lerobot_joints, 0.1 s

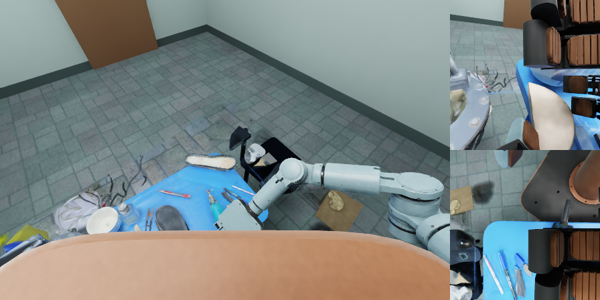R joints 152 -88 -13 59 -51 52 -97, 219 -78 149, 26 -52 -82, 8 -83 55, 109, tips -76 -54 120, -108 -177 112, -83 -189 108, -14 -81 61, 6 -92 53. L joints -56 -69 -126 43 -118 -107 18, 183 463 36, 52 46 -72, 78 -59 19, 50, tips -71 75 106, -84 144 115, -55 140 112, -12 82 61, 8 92 52. Torso joints 11. Base. Camera 60 1 814, 62 0 -79, 0 -100 0
{"right_j1.pos": 151.6, "right_j2.pos": -87.5, "right_j3.pos": -12.8, "right_j4.pos": 59.0, "right_j5.pos": -51.2, "right_j6.pos": 52.1, "right_j7.pos": -97.1, "right_grip.pos": 75, "right_thumb_x.pos": -76.4, "right_thumb_y.pos": -54.2, "right_thumb_z.pos": 120.0, "right_index_x.pos": -108.3, "right_index_y.pos": -177.3, "right_index_z.pos": 111.8, "right_middle_x.pos": -83.3, "right_middle_y.pos": -188.5, "right_middle_z.pos": 108.4, "right_ring_x.pos": -14.1, "right_ring_y.pos": -81.5, "right_ring_z.pos": 61.2, "right_little_x.pos": 5.5, "right_little_y.pos": -91.8, "right_little_z.pos": 53.1, "left_j1.pos": -56.0, "left_j2.pos": -69.0, "left_j3.pos": -125.8, "left_j4.pos": 42.6, "left_j5.pos": -118.2, "left_j6.pos": -107.0, "left_j7.pos": 17.6, "left_grip.pos": 34, "left_thumb_x.pos": -70.7, "left_thumb_y.pos": 75.3, "left_thumb_z.pos": 106.2, "left_index_x.pos": -84.3, "left_index_y.pos": 143.9, "left_index_z.pos": 115.4, "left_middle_x.pos": -54.8, "left_middle_y.pos": 140.3, "left_middle_z.pos": 111.9, "left_ring_x.pos": -12.1, "left_ring_y.pos": 82.5, "left_ring_z.pos": 61.0, "left_little_x.pos": 8.2, "left_little_y.pos": 91.7, "left_little_z.pos": 52.2, "t1.pos": 10.5, "forward.pos": 0.0, "left.pos": 0.0, "turn_left.pos": 0.0}

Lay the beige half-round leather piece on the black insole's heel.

{"right_j1.pos": 151.6, "right_j2.pos": -87.5, "right_j3.pos": -12.8, "right_j4.pos": 59.0, "right_j5.pos": -51.2, "right_j6.pos": 52.1, "right_j7.pos": -97.1, "right_grip.pos": 76, "right_thumb_x.pos": -76.1, "right_thumb_y.pos": -55.1, "right_thumb_z.pos": 119.6, "right_index_x.pos": -108.0, "right_index_y.pos": -176.8, "right_index_z.pos": 112.0, "right_middle_x.pos": -83.2, "right_middle_y.pos": -188.5, "right_middle_z.pos": 108.4, "right_ring_x.pos": -14.1, "right_ring_y.pos": -81.7, "right_ring_z.pos": 61.7, "right_little_x.pos": 5.5, "right_little_y.pos": -91.7, "right_little_z.pos": 52.8, "left_j1.pos": -53.1, "left_j2.pos": -70.5, "left_j3.pos": -127.4, "left_j4.pos": 48.9, "left_j5.pos": -119.0, "left_j6.pos": -106.1, "left_j7.pos": 14.3, "left_grip.pos": 32, "left_thumb_x.pos": -70.7, "left_thumb_y.pos": 76.1, "left_thumb_z.pos": 105.6, "left_index_x.pos": -84.6, "left_index_y.pos": 144.5, "left_index_z.pos": 115.4, "left_middle_x.pos": -54.7, "left_middle_y.pos": 140.1, "left_middle_z.pos": 111.9, "left_ring_x.pos": -12.1, "left_ring_y.pos": 82.5, "left_ring_z.pos": 61.1, "left_little_x.pos": 8.2, "left_little_y.pos": 91.9, "left_little_z.pos": 52.8, "t1.pos": 10.5, "forward.pos": 0.0, "left.pos": 0.0, "turn_left.pos": 0.0}
